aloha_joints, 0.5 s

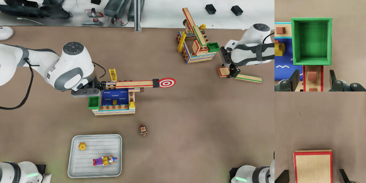R joints -18 38 15 -110 -17 145 -87, 617 -556 13, 0 0 -100, 99 11 0, 87. L joints -28 12 -9 -136 6 148 135, 411 225 98, 1 1 -100, -8 100 1, 56. Camera 11 -1 904, 45 0 -89, 2 -100 1
[-0.490, 0.218, -0.156, -2.371, 0.097, 2.582, 2.357, 0.64, -0.321, 0.662, 0.269, -1.921, -0.297, 2.528, -1.518, 0.99]

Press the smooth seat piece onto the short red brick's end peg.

[-0.490, 0.218, -0.156, -2.371, 0.097, 2.582, 2.357, 0.64, -0.321, 0.662, 0.269, -1.921, -0.298, 2.531, -1.518, 0.54]
